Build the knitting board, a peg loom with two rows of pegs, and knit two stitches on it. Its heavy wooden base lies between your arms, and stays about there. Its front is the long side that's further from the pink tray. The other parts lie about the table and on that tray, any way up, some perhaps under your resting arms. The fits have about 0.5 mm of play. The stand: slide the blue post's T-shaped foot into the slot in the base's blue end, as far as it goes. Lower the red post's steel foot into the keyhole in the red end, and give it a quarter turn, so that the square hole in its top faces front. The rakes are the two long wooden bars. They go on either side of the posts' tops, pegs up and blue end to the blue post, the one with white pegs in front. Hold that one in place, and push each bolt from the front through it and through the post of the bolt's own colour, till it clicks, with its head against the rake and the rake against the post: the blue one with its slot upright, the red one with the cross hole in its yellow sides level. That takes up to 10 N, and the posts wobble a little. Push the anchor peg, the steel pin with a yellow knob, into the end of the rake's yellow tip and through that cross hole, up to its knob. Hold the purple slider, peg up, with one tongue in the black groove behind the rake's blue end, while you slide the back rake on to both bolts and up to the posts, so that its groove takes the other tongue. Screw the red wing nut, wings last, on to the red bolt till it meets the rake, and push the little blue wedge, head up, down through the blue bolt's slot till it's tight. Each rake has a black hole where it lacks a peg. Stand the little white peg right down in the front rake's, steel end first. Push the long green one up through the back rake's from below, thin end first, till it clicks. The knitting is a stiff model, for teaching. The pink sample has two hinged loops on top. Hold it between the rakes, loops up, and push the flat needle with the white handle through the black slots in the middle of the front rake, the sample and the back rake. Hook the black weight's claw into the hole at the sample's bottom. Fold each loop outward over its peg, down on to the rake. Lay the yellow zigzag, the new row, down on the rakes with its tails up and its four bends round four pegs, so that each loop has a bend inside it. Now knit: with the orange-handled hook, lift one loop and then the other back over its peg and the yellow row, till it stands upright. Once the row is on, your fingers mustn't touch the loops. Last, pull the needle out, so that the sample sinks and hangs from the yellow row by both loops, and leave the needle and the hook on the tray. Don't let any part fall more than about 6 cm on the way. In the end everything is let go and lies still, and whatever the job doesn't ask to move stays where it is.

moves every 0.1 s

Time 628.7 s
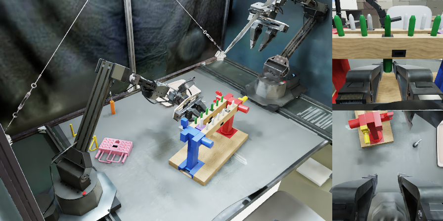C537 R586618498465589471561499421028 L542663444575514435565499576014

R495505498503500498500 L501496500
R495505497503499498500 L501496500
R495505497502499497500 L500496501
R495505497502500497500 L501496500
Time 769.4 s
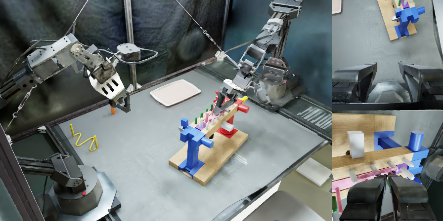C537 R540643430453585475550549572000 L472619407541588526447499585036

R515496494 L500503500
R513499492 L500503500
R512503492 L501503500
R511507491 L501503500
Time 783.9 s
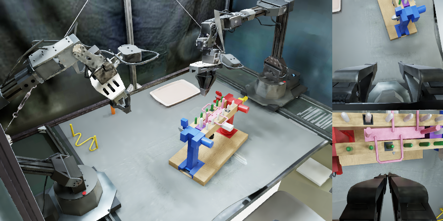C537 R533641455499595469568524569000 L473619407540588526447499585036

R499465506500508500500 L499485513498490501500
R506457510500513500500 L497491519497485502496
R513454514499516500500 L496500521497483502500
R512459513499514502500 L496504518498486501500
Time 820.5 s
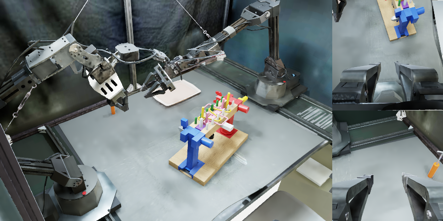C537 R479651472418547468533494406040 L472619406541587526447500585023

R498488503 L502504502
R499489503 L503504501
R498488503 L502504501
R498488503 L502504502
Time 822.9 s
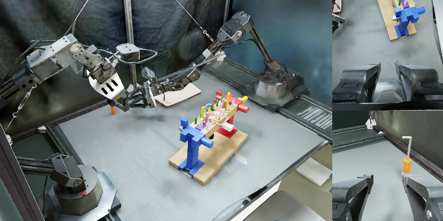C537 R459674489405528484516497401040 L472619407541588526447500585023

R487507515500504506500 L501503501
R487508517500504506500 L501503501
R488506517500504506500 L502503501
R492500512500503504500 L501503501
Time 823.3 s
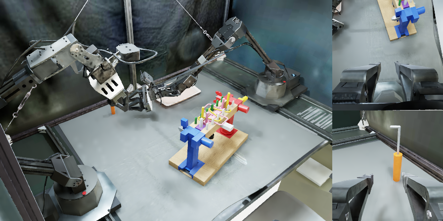C537 R455680493403523488512498401040 L472619407541588526447500585023

R492496508500502504500 L501503500
R491496505500501503500 L501503501
R491497506500501503500 L501503501
R492496506500501503500 L502503500
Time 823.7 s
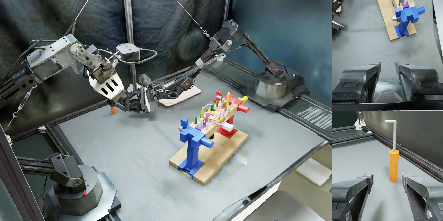C537 R453682495403521489510498401040 L472619407541588526447500585023

R493496506500501503500 L501503500
R492495506500502503500 L501503501
R492495506500502503500 L501503501
R494493505 L501503501
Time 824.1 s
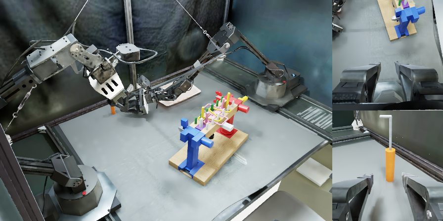C537 R451684496402520491509499400040 L472619407541588526447500585023

R496491504 L501503501
R497489503 L502503501
R497490503 L501503501
R498490502 L502503500
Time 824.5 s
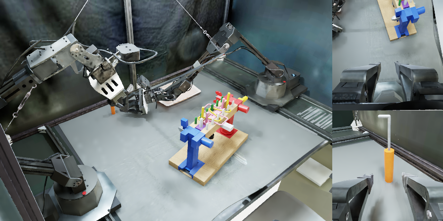C537 R450684496402520491509499400040 L472619407541588526447500585023

R498491502 L502503501
R499491502 L501503501
R499491502 L501503501
R499492502 L501503501
R499492502 L501503501
R499491502 L501502501
R499491502 L501503501
R499492502 L501503501
R499492502 L501503501
R499492502 L501503501
R499492501 L501502501
R499493501 L501502501
R499492501 L501502500
R499492500 L501502501
R492494499 L501502500
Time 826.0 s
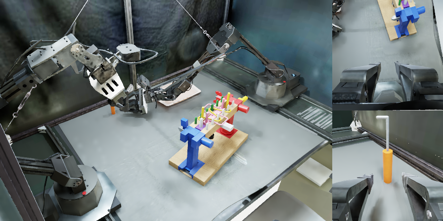C537 R450683497402519491508499400040 L472619407540588526447500585023

R486496499 L501502500
R488498499 L501502500
R490503500 L501502501
R489503500 L501502501
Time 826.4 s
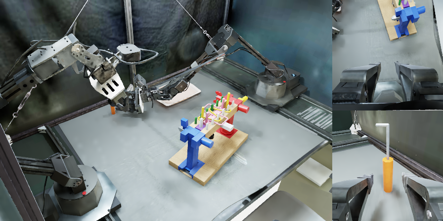C537 R446682496402518491508499400040 L472619407540588526447500585023

R489504500
R492502499
R492502500
R492502500
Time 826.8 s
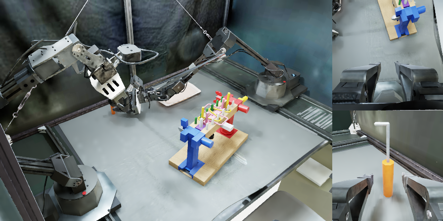C537 R443683496402518491508499400040 L473620407540588526447499585023

R492502500
R492501500
R494500501
R497501500
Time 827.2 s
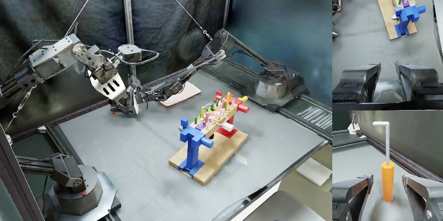C537 R440683496402518491508499400040 L473620407539588525447499585023

hold
hold
hold
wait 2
R500500501500500499461
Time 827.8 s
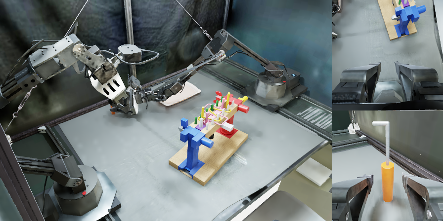C537 R440684496402519492508499400032 L473620407539588525447499585023

R500500500500499499461
R499499501500500500476
R499497501500500500486
R499497500500500500486
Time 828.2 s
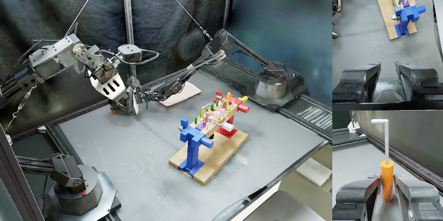C537 R440684496402519491509499400015 L473620407539588525447499585023

R500497500500500500486
R500498500
R499497500
R500497500
R500497500
R500497500
R500497500
R500497500
R500497500
hold
hold
hold
R500498499
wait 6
R500497500
hold
hold
hold
hold
R500487500
R500474499
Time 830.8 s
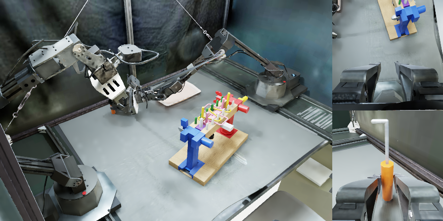C537 R440682496402520491509499400015 L473620407539588525447499585023

R499457497501499501490
R499447495501499500490
R503452482507494498490
R508461470512489495490
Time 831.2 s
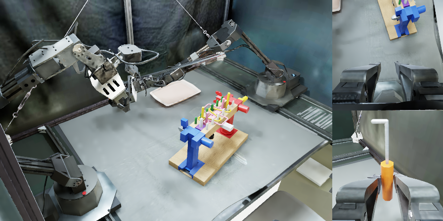C537 R440666495403522489512505401015 L473620407539588525447499585023

R512475461515487494490
R514481455516485494490
R515487455516485495490
R514487459516485496490
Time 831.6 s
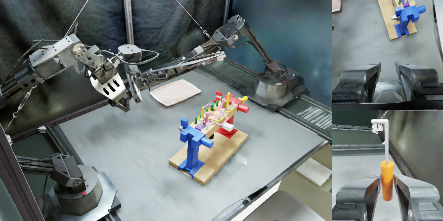C537 R445662482408534479530523407015 L473620407539588525447499585023

R515487463516486496490
R515487465516486497490
R516488467516486497490
R517490468516486497490
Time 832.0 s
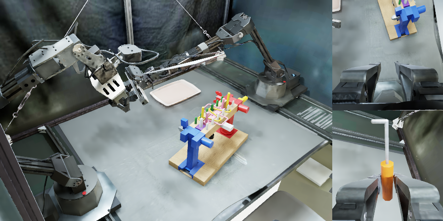C537 R451660473415545473547540421015 L473620407539588525447499585023

R518491469517486498490
R519491471517487498490
R519490473517487498490
R520491475517487498490
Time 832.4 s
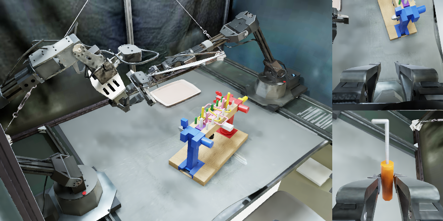C537 R458659465422556471560553440015 L473620407539588525447499585023

R520490478517487498490
R520491480517487498490
R520491482517487499490
R521492483517487499490
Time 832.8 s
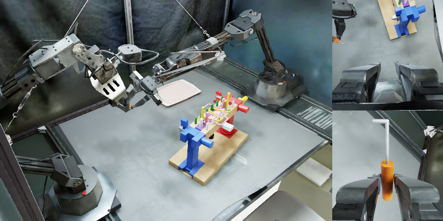C537 R465658461429565473570562464015 L473620407539588525447499585023

R521492485517488498490
R521492486518488498490
R521491488518488498490
R521489490518489499490
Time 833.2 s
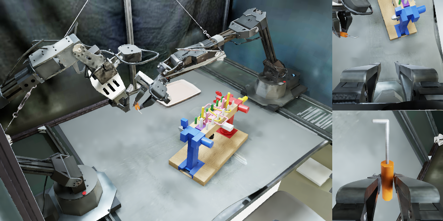C537 R473657459435573479576564490015 L473620407539588525447499585023

R521489492518489499490
R521489493518489499490
R521489494519489498490
R521488496519489498490
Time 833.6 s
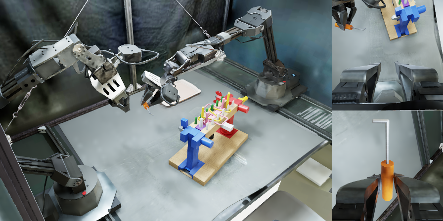C537 R481654458440579489577561515015 L473620407539588525447499585023

R521487497519490498490
R520486499519490499490
R521486500519490499490
R521485502520491498490
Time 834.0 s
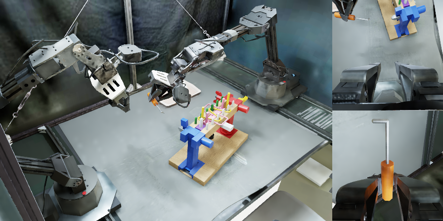C537 R488649460443582502576552539015 L473620407539588525447499585023

R522484504520492498490
R523484504520492498490
R523482504520492498490
R524482506521492498490
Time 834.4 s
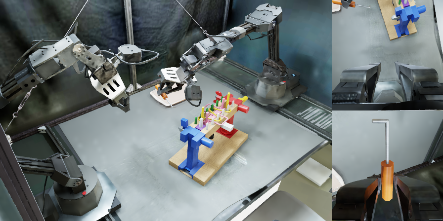C537 R496643463444581517573538557015 L473620407539588525447499585023

R524482508522493497490
R525483508522494497490
R528483508522494497490
R529484507522495498490
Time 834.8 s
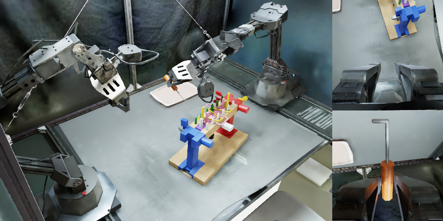C537 R505636467445577533569519570015 L473620407539588525447499585023

R520491504515497498490
R519501500513498498490
R519506499512498498490
R520508498511498499490
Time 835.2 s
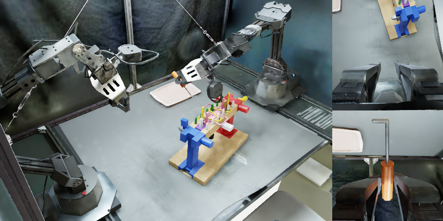C537 R512634468446572543568507573015 L473620407539588525447499585023

R517508496509498499490
R513509495506499499490
R508510496504499500490
R507511495
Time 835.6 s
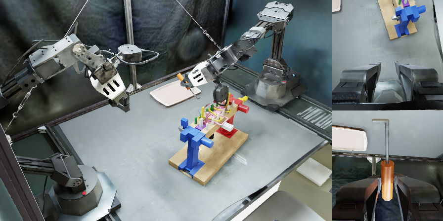C537 R516636467445570546567503574015 L473620407539588525447499585023

R506511495
R506511493
R506511493
R505510494
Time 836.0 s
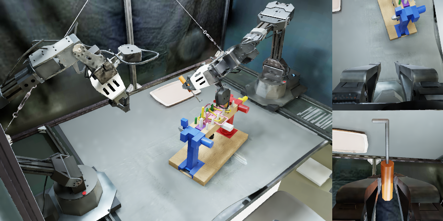C537 R517638466445570546567503574015 L473620407539588525447499585023

R504508495
R502507496
R501506497
R501505497
R501506497
R501505497
R501506498
R501505497
R501505497
R501505497
R501505497
R501505497
R501505498
R501505497
R500505498
R502505496499497502490
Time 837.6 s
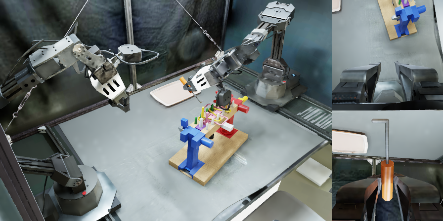C537 R518639466445570545566504575015 L473620407539588525447499585023

R504505493497494504490
R503503493497495503490
R502503495499497502490
R501503498
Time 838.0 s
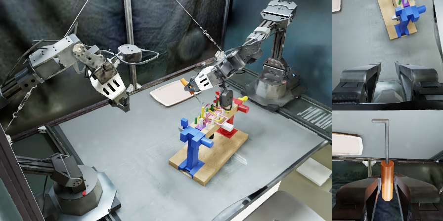C537 R518639464440569540563509577015 L473620407539588525447499585023

R501503499
R501503498
R500503498
R500503497
R501503497
R501503497
R501503497
R500503498
R501503498
R501504498
R501503498
R502505497
R504506495
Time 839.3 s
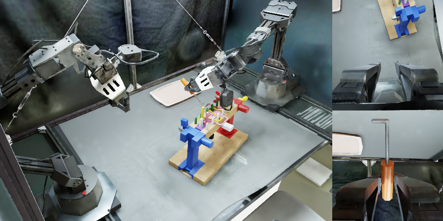C537 R519639464440569540563509577015 L473620407539588525447499585023

R505508495502499499490
R505509494
R504508496
R502508498
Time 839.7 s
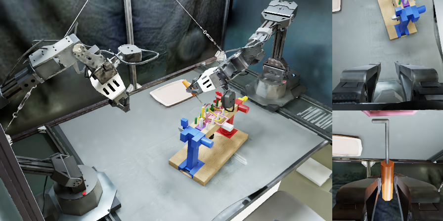C537 R520639463440569540562509578015 L473620407539588525447499585023

R501508498
R500507499
R501507499
R500507499
R501507498
R500507499
R500507499
R501507498
R501507498
R500507499
R500507499
R501507498
R501508498
R500508499
R500508499
R500507499
R500507499
R500507499
R500507499
R500507499
R500507499
R500507499
R500507499
R500508499
R500505499
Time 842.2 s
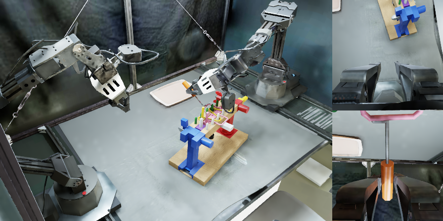C537 R520641463440569540562508578015 L473620407539588525447499585023

R500503500
R500503500
R500503500
R500502499
hold
R500502499
hold
R503503497
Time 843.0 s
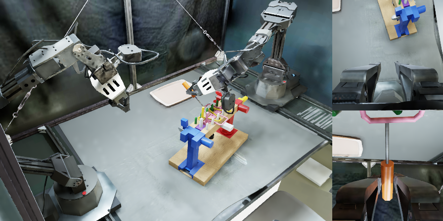C537 R520641462440569541562508578015 L473620407539588525447499585023

R507505494
R508503493
R508501493
R504497496
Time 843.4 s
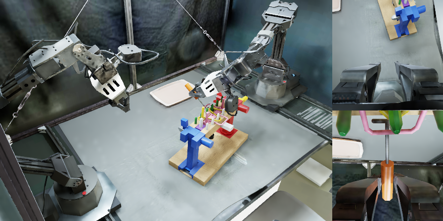C537 R523642461440569541562507578015 L473620407539588525447499585023

R503495497
R501492497
R500490497
R501489496
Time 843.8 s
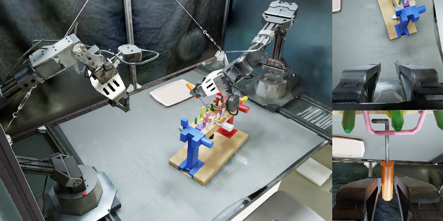C537 R523641461441569542562507578015 L473620407539588525447499585023

R501489496
R502488494
R502487494
R503487494
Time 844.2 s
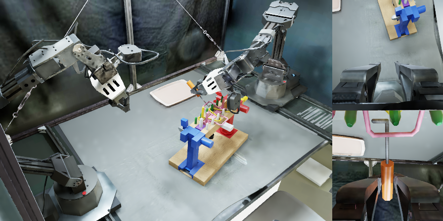C537 R524638460441569542562506578015 L473620407539588525447499585023

R503487494
R503487494
R503488494
R504488494
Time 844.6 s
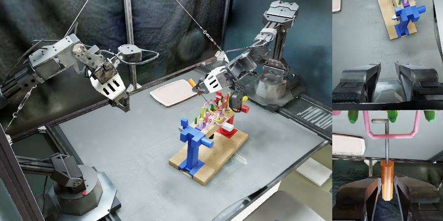C537 R525636459441569542562506578015 L473620407539588525447499585023

R505488493
R505489493
R505489493
R505490493
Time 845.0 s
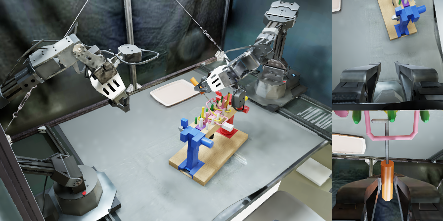C537 R527634458441569542563506578015 L473620407539588525447499585023

R506490492
R506491492
R506492492
R505493493
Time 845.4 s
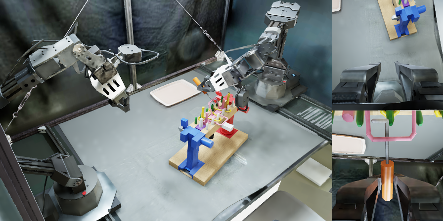C537 R529633456440569542562506578015 L473620407539588525447499585023

R506493492
R505496493
R505496493
R505496492
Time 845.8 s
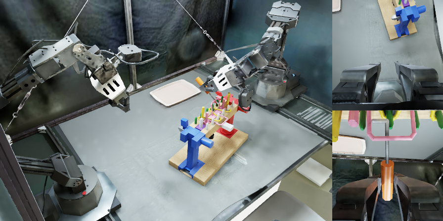C537 R531632454440569541562506578015 L473620407539588525447499585023

R505497492
R503498494
R501498495
R500498497
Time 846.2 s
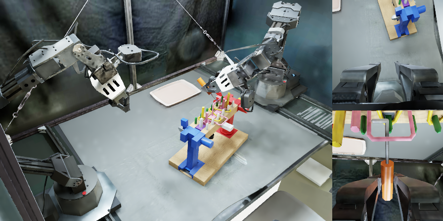C537 R532632453440569541562507578015 L473620407539588525447499585023

R499498498
R499498497
R499498498
R500498498
R499498498
R499498498
R500498497
R500498497
R499498498
R499498498
R499498498
R500498498
R497500500
R495502502
R493503504
R492505506
R490500510
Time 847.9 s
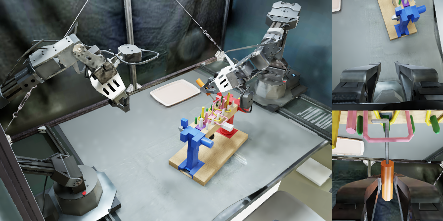C537 R531633453440569540561507579015 L473620407539588525447499585023

R488495512
R487491513
R487488513
R487485512
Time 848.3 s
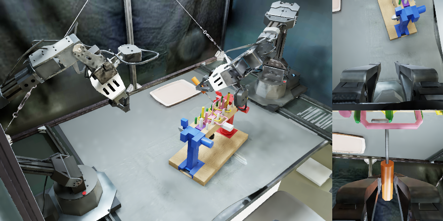C537 R527632456441569542562505578015 L473620407539588525447499585023

R487482511497501501490
R490483508497501502490
R494487505497500502490
R497489503
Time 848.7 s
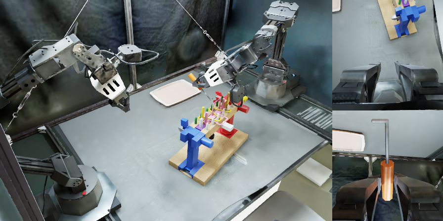C537 R525630458441569542562506578015 L473620407539588525447499585023

R498490502
R498491503
R499492503
R499492503
R499492503
R498492503
R499492503
R499493503
R499493503
R499492503
R499493503
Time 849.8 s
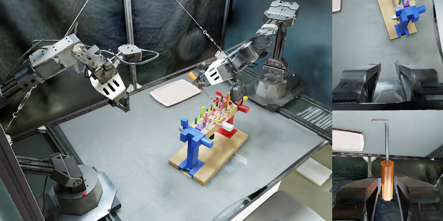C537 R525629458440569541562507578015 L473620407539588525447499585023

R498495502
R498496502
R498498501
R499498501
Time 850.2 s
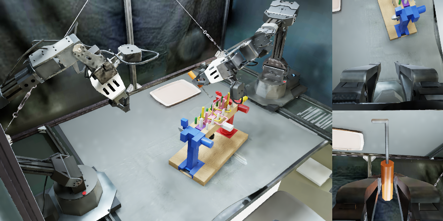C537 R524628459440569540562508578015 L473620407539588525447499585023

R499498500
R499498500
R499498500
R499498501
R499498500
R500498501
R499498500
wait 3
R494489505
R489480510
R485466511497502501490
R483456510495504501490
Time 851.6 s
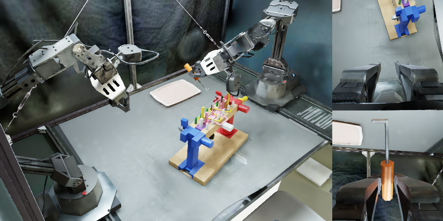C537 R520620462440569540562509578015 L473620407539588525447499585023

R490464502490508502490
R496479495486512502490
R501497488484514502490
R503504485484515501490
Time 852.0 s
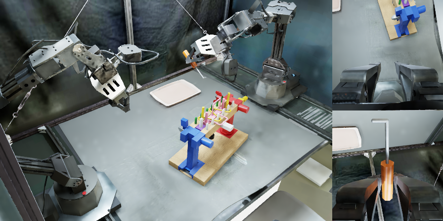C537 R519611462443574536572525565015 L473620407539588525447499585023

R506508483484514501490
R506510483484515500490
R507512482484515500490
R507513481485515500490
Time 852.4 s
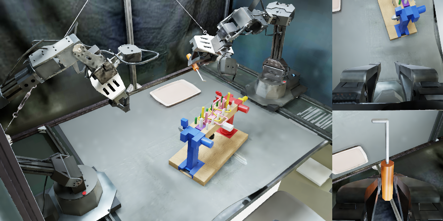C537 R521612458447579531582538543015 L473620407539588525447499585023

R508513481485515499490
R510513479485515499490
R511514478485515499490
R511514478485515499490
